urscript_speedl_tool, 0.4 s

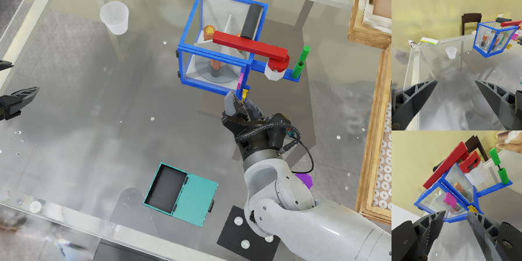R 90 723 325, -18 32 93, 74 66 -8, 46. L -355 680 355, 53 58 62, 75 1 -66, 79. Camera 834, 0 94 34, 100 0 0

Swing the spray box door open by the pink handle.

speedl(in_tool([0.016, -0.004, -0.006, 0.33, -0.05, 0.62]), a=5) # right
rq_move(106) # right
speedl(in_tool([0.000, 0.000, 0.000, 0.00, 0.00, 0.00]), a=5) # left
rq_move(0) # left
